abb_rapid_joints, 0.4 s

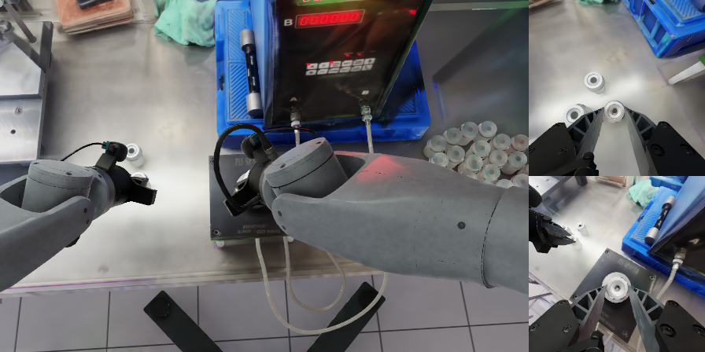R joints 48 -72 -48 -110 156 22 -23, 440 11 163, 40 25 -88, 54 -84 1, 29. L joints 149 35 -125 -104 -119 28 16, 484 228 51, 44 -17 -88, -35 -94 0, 30. Camera 173 7 879, 35 -1 -94, -4 -100 0
T_ROB_R: MoveAbsJ [47.7,-72.0,-48.5,-110.3,156.0,22.2,-23.2], vmax, fine, tool0;
T_ROB_R: g_MoveTo 29.5;
T_ROB_L: MoveAbsJ [149.4,35.3,-124.9,-104.2,-118.7,27.8,16.4], vmax, fine, tool0;
T_ROB_L: g_MoveTo 29.5;

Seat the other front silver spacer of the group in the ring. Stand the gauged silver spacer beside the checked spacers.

T_ROB_R: MoveAbsJ [47.6,-72.1,-48.3,-110.4,156.0,21.9,-23.4], vmax, fine, tool0;
T_ROB_R: g_MoveTo 15.7;
T_ROB_L: MoveAbsJ [149.7,35.6,-125.0,-103.6,-118.5,27.7,16.0], vmax, fine, tool0;
T_ROB_L: g_MoveTo 46.2;
